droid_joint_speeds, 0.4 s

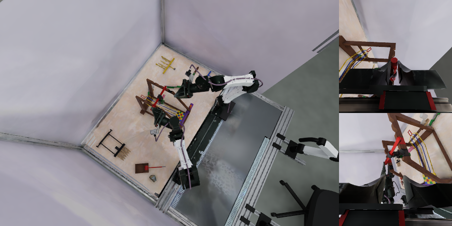R joints 40 67 72 -30 12 80, 293 -64 342, 80 43 -42, -25 -40 -88, 55. L joints -44 78 51 23 -50 -94, 380 96 309, 99 12 -5, 5 1 100, 20. Camera 128 300 1298, 15 -24 -96, -84 -54 1

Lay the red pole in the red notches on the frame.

[0.00, 0.00, 0.00, 0.00, 0.00, -0.01, 0.37, 0.00, 0.00, 0.00, 0.00, 0.00, -0.01, 1.00]
